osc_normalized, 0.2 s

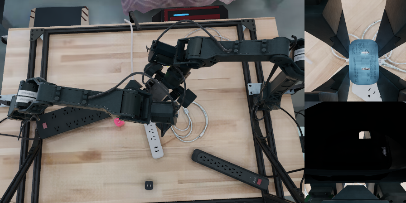R 9 -52 155, -40 40 -82, 72 69 -1, 28. L -11 -32 160, 32 -29 -90, -71 -70 -3, 28. Camera -175 -18 886, 23 -1 -97, -5 -100 0

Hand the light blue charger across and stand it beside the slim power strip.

[0.001, 0.002, 0.000, 0.000, 0.000, 0.000, 1.00, -0.003, -0.002, 0.000, -0.001, 0.006, 0.010, 1.00]
